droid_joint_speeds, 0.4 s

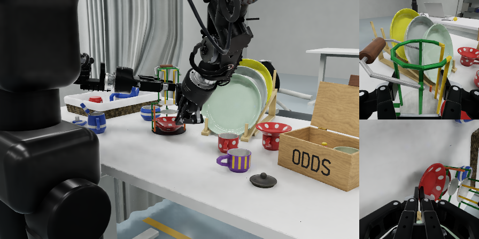R joints 51 -22 0 66 -34 19 -7, 352 -68 66, 21 61 -76, 30 70 64, 5. L joints -38 19 1 -67 -55 -38 -23, 429 32 138, 76 -63 -14, -64 -77 0, 60. Camera -315 -654 304, 73 64 -26, 66 -75 0

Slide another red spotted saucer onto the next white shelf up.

[0.11, 0.12, 0.00, -0.15, 0.07, 0.12, -0.11, 1.00, 0.00, 0.00, 0.00, 0.00, 0.00, 0.00, 0.00, 0.79]
